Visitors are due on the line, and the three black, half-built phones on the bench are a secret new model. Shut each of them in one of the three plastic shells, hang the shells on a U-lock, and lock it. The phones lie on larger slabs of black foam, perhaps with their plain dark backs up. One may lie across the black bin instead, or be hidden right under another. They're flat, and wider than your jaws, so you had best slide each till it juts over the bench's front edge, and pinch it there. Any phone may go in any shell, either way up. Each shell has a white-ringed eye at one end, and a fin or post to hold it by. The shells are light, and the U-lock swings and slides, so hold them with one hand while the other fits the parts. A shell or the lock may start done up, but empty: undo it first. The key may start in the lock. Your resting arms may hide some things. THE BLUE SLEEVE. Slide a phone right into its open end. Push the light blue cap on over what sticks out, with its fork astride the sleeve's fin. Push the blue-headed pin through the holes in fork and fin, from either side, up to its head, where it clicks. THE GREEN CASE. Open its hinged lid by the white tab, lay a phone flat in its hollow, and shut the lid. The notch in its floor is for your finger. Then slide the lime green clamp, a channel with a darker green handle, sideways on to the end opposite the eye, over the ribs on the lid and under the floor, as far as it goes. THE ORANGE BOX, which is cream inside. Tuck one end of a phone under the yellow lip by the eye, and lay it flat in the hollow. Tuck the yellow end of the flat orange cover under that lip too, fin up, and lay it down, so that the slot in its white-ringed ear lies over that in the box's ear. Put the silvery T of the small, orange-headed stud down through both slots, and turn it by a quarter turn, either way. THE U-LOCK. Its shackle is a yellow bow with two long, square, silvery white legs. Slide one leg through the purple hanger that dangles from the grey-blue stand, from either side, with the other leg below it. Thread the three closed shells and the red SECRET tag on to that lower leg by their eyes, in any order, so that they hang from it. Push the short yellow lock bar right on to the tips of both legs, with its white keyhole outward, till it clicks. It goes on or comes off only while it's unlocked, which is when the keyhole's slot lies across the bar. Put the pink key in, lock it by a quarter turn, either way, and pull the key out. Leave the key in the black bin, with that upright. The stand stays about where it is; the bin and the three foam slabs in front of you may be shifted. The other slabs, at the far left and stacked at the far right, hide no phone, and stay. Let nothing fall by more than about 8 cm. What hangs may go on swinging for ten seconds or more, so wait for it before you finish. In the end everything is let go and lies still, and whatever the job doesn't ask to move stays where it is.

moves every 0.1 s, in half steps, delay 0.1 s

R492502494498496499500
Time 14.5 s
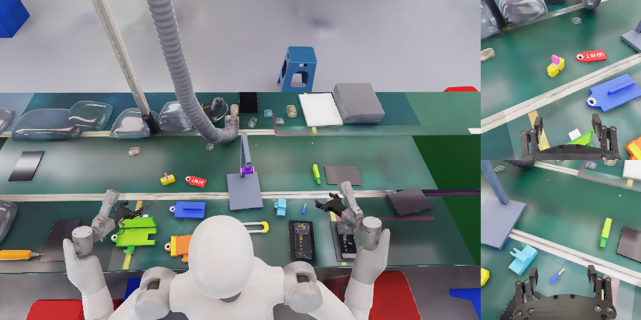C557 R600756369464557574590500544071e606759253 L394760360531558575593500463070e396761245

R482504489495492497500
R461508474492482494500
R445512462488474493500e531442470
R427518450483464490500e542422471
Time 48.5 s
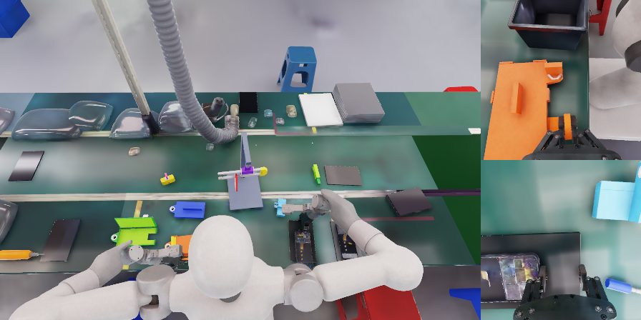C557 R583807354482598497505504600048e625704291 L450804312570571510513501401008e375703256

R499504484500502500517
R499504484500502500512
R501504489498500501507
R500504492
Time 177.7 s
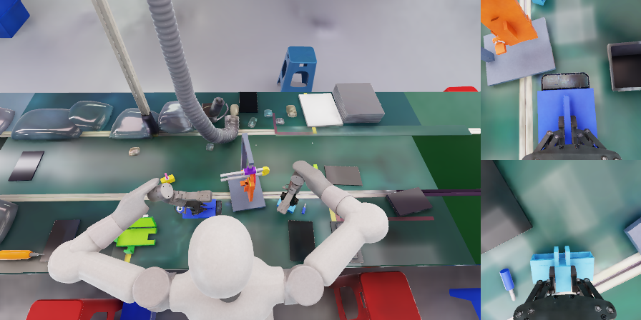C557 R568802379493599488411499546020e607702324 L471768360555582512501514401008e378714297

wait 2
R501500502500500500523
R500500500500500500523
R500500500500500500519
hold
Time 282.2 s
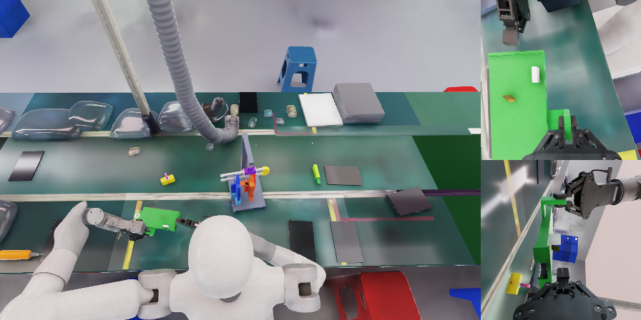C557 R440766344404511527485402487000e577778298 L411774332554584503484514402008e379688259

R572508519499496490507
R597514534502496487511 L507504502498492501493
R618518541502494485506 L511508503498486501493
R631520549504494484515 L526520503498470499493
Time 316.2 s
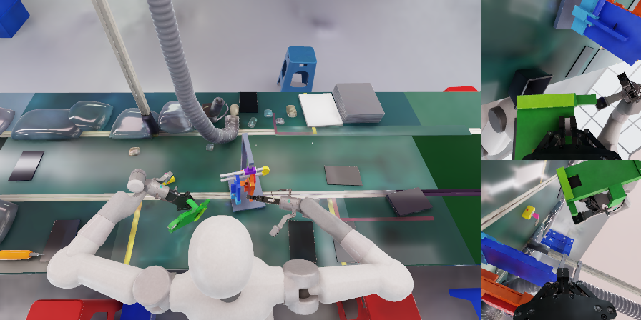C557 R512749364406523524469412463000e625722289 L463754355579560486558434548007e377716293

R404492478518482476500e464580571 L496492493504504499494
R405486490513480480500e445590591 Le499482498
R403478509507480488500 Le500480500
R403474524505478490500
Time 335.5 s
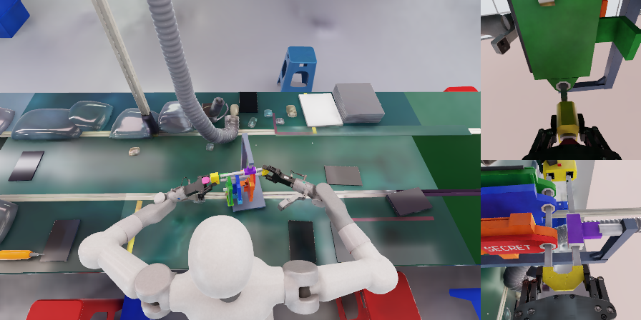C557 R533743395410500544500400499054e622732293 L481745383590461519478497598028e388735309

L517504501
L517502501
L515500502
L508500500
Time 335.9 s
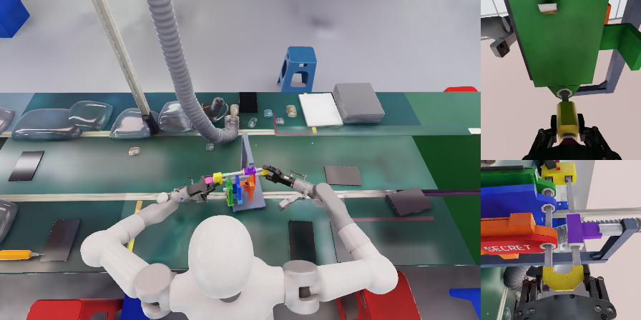C557 R533743395410500544500400499054e622732293 L485746384590461519479498598028e389735311

L504500499
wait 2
L508500500
L515500502
L521500502
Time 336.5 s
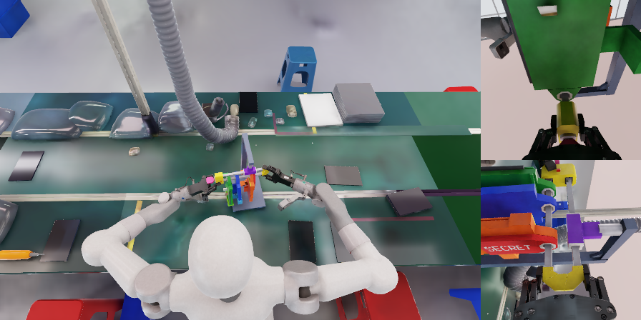C557 R533743395410500544500400499054e622732293 L486746384590461519479498598028e390735312

L524500503501498502490
L521500502
L519500501
L513500500
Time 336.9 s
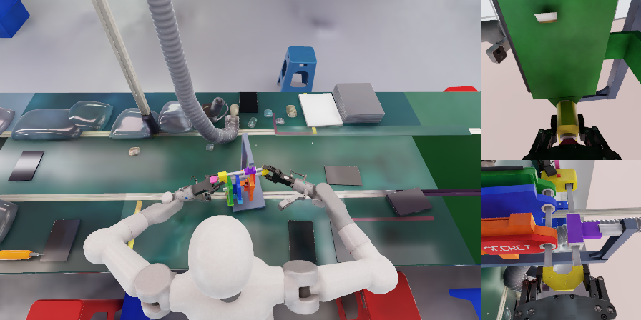C557 R533743395410500544500400499054e622732293 L490746385590462520477497597028e391736313

L506500498
L506500498
L506502498
L506502498
L506500498
L506500498
L506500498
L506500498
L506502498
L506502498
L506500498
L506500498
L506500498500502500521
L506500498500502500521
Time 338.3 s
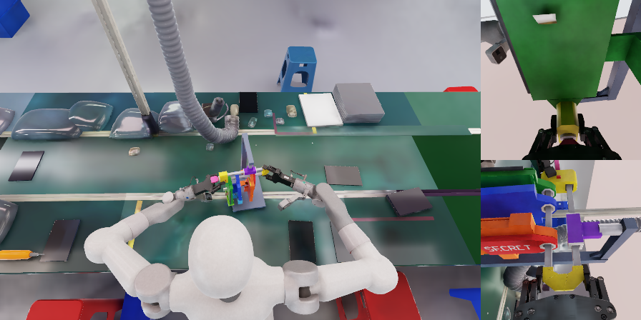C557 R533743395410500544500400499054e622732293 L491746385590461520477497597028e391736313

L504502499498502501517
hold
hold
hold
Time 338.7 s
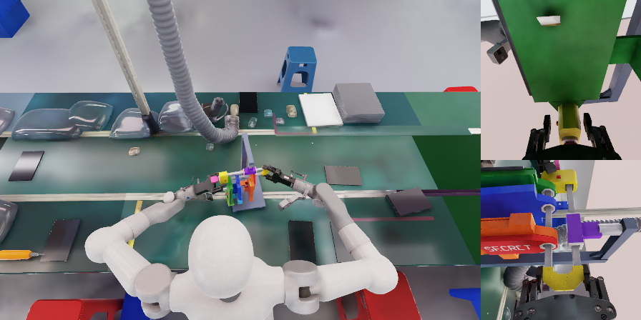C557 R533743395410500544500400499054e622732293 L491746385590462519478498598047e391736314

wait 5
L493496498
L486492496499500504500
L479488493498500507500
L476484495496502509500
L475486493496502509500
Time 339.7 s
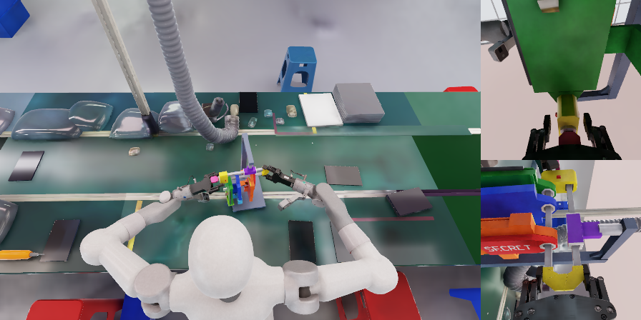C557 R533743395410500544500400499054e622732293 L489745384591464520478498598047e389734312

L475484493498502509500
L481490491498502507500
L484490494497500505500
L494496495499500502460
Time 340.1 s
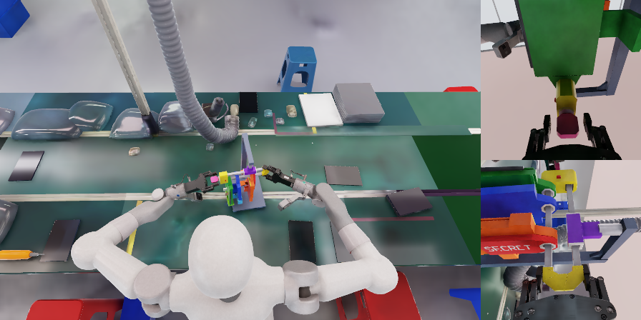C557 R533743395410500544500400499054e622732293 L483742383594471520479500598047e385729308

L499498498501500502460
L503502497500500500465
L503500497500500500473
L502500499500502500473
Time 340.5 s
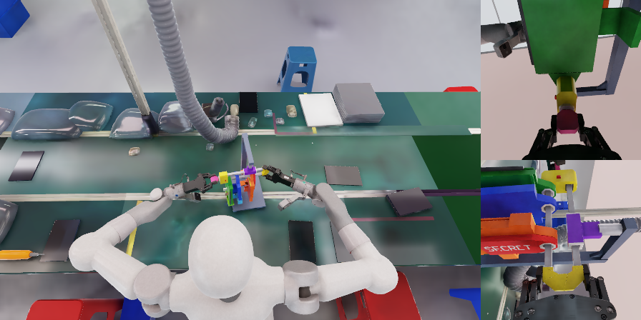C557 R533743395410500544500400499054e622732293 L482741383594472520479499598027e384728307

L502502499500502500473
L502502499
hold
hold
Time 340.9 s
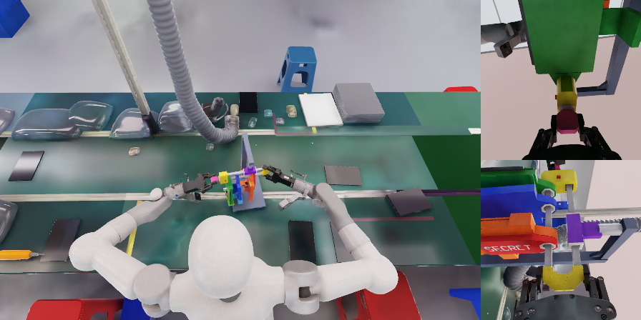C557 R533743395410500544500400499054e622732293 L482741383594472520480499598027e384728306

hold
L502500499473500493490
L500500500445500489490
L501500498436500487490
L501502498438500487490
L501502498438502487490
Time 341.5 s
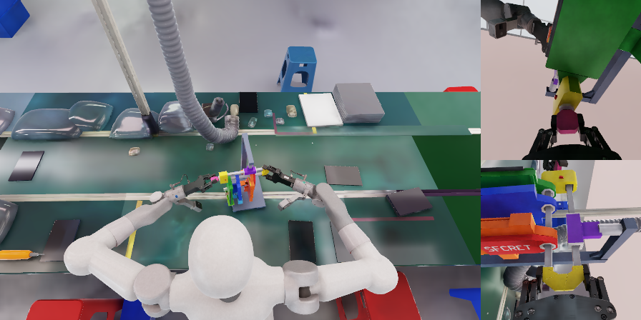C557 R533743395410500544500400499054e622732293 L482741384591474531480538590027e382726303

L501502498438502487490
L503502495438502487490e487498470
L503502495438502487490e487500470
L503500495438500487490
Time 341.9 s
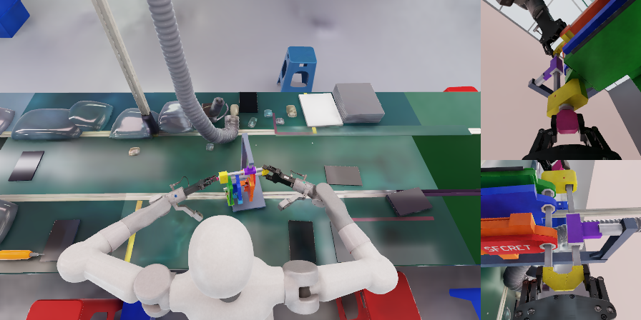C557 R533743395410500544500400499054e622732293 L482742384589482541487577563027e379725298

L502500493438502487490
L502500493438502487490
L503498495440502488490
L503498495440502488490
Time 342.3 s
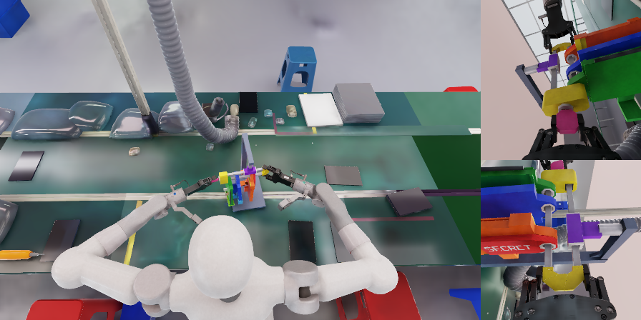C557 R533743395410500544500400499054e622732293 L482742384588492547495597525027e377723294

L501498496440502486490
L501496496467502493490e498504492
L501496498494502500490e499508496
L501496498
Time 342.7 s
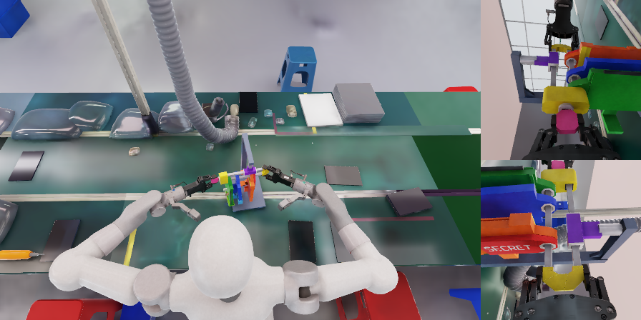C557 R533743395410500544500400499054e622732293 L482743384588504547502599487027e377722292

L501496498
L501496498
L501496498
L501496498
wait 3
L496498499
L491498498
L485500498
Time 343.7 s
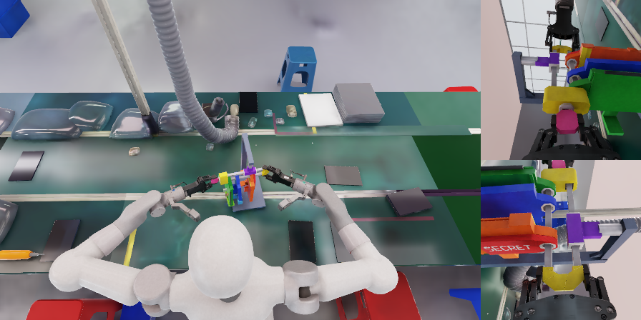C557 R533743395410500544500400499054e622732293 L482743383588504547503599486027e377722292

L479500498
R503500503 L473500500
R503500503 L473500500
L473500501
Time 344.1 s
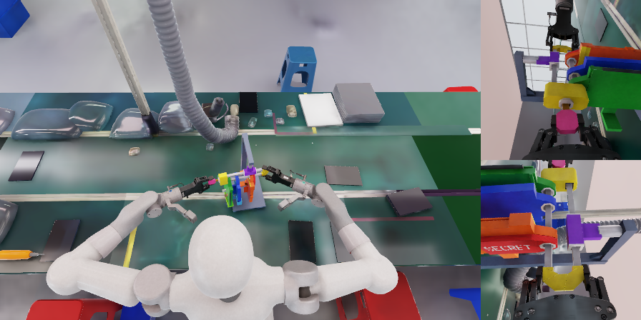C557 R533743395410500543500400499054e622732293 L479742382589504546503599486027e376721289

L471502502
L476504503
L478506504
L487506506
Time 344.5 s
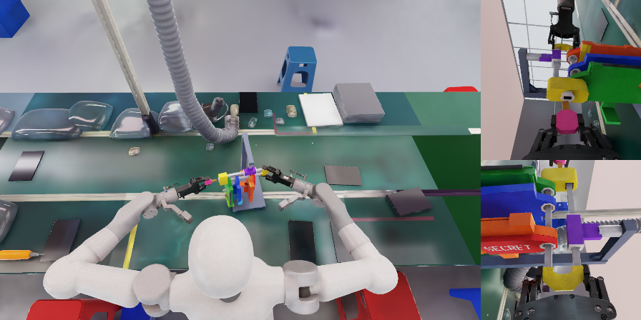C557 R533743395410500543500400499054e622732293 L475742381589503546503599487027e375721287

L490506507
L493506506
L493506506
L493506506
L493506506
L495506504
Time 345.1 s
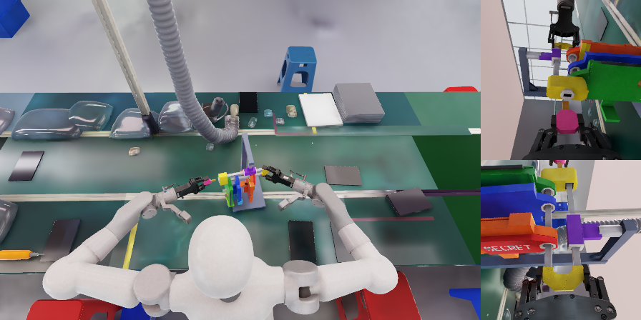C557 R533743395410500543500400499054e622732293 L474742381589503546503599487027e375720286

L497504503
L498504501
L498502501
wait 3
R500500500500500500518
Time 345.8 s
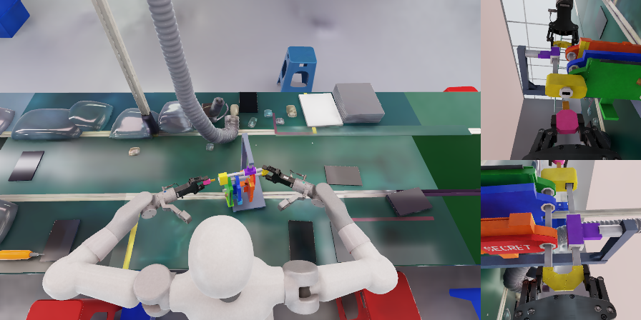C557 R533743395410500543500400499054e622732293 L474742381588504547503599487027e375720286

R500500500500500500518
R500502500500500500514
R496508495
R497508497
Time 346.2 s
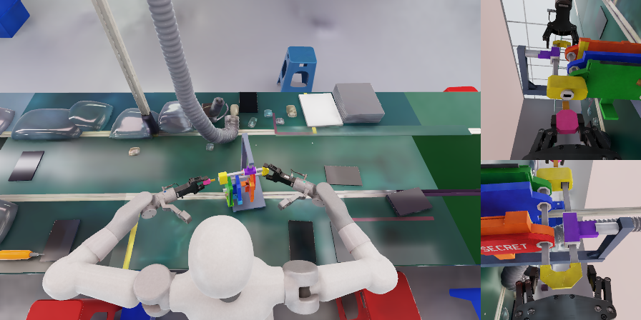C557 R533741395410499544501400498070e622732293 L474742381588504547503599487027e375720286

R497506497
R497504497
R498504499
hold
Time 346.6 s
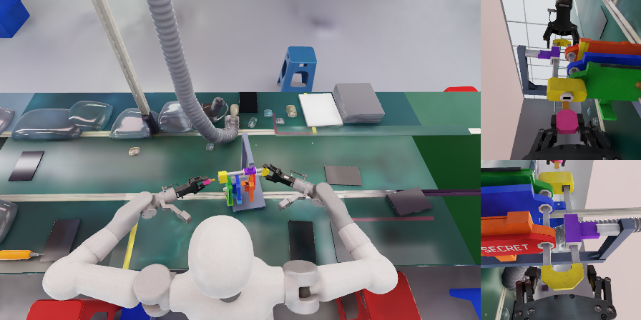C557 R533742395410499544501400499070e622732293 L474742382588504547503599487027e375720286

hold
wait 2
R511500495
R520500490
R539500483
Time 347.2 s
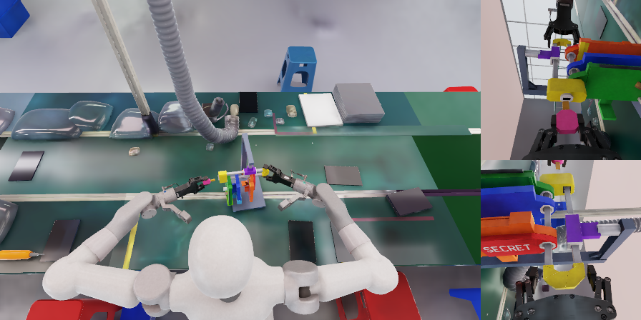C557 R534743394410499543500400499070e623731292 L474742382588504547503599487027e375720286

R552498477
R550500477502498501500
R542504479505496503500
R529504485506496505500 L501504489501502504490
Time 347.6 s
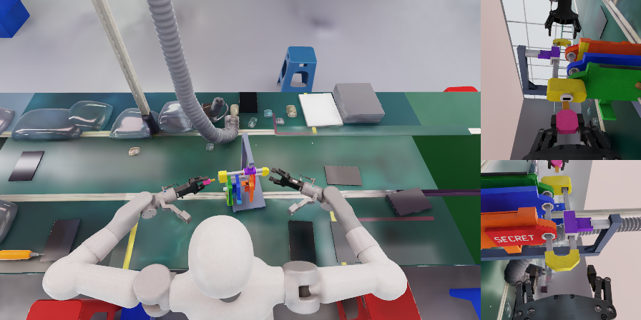C557 R543743390409498542502400497070e625726288 L474742382588504547503599487027e375720286

R520502490506498505500 L503510480500504508490
R509500495 L507518454500512521490
R504498499 L510524435500518529490
R502496501 L512530411501524539490
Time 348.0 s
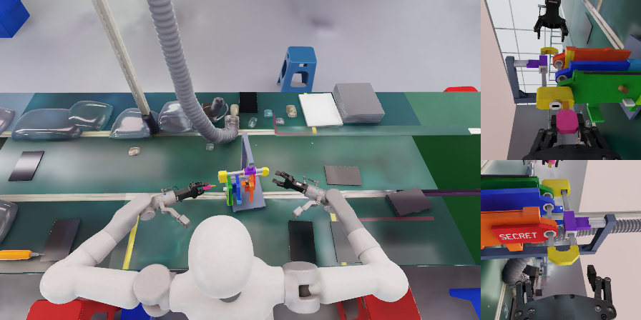C557 R546743388409494540504400495070e625726287 L474747375590514542491599486027e374719283

R502496501 L512538392501530548490
R502496499 L521540392502536549490
R500496500 L529546398502538549490
L544550408503544547490
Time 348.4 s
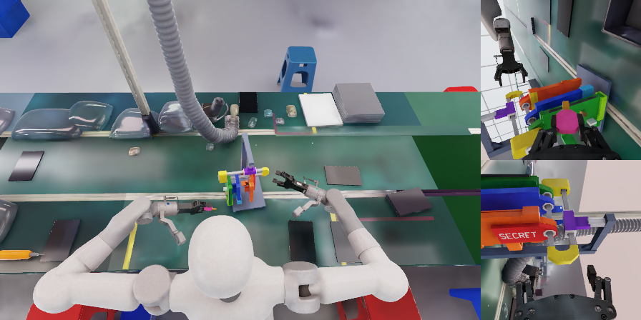C557 R546743388409494540504400495070e625726287 L477757353586547521454588491027e374717280

L555554415503550547490
L561556424503552545490e532524616
L562558426502552543490e550528629
L560552433500546535490
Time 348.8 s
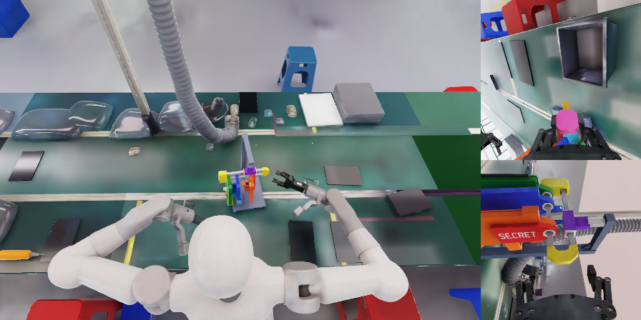C557 R546743388409494541504400495070e625726287 L486770337566575495426566513027e379718296

L554546441499542532490
L540538457500532527490
L532530468502526522490
L521520479502518514490
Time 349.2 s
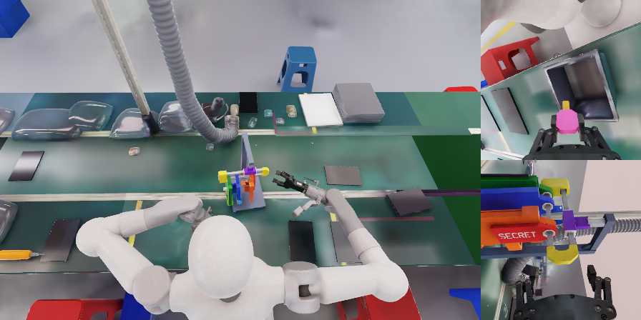C557 R546743388409494540504400495070e625726287 L495780325544587479419549533027e391720318

L514510485500510508490
L507504494
Le506486507
Le501486502
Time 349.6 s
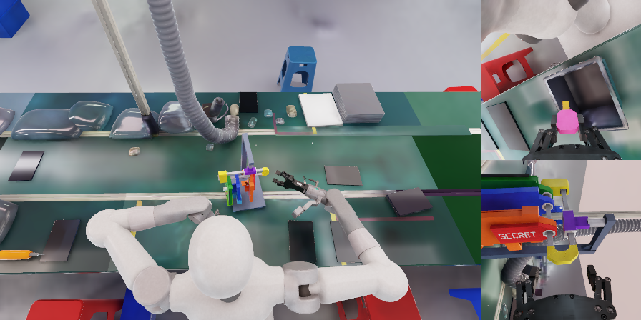C557 R546743388409494540504400495070e625726287 L498782323538589476419545539027e397719324

hold
hold
hold
L502512499
L503524497
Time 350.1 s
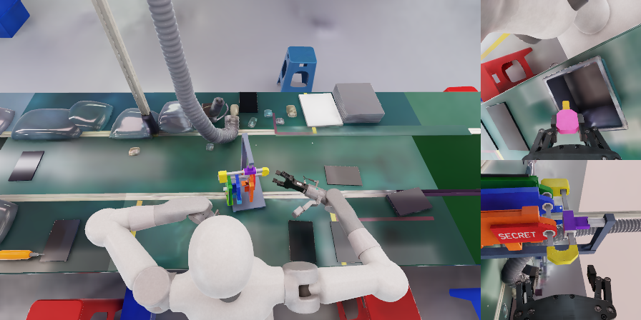C557 R546743388409494540504400495070e625726287 L498783323538590477419544539027e397719324

L505548488
L506564486
L507566481
L508562483
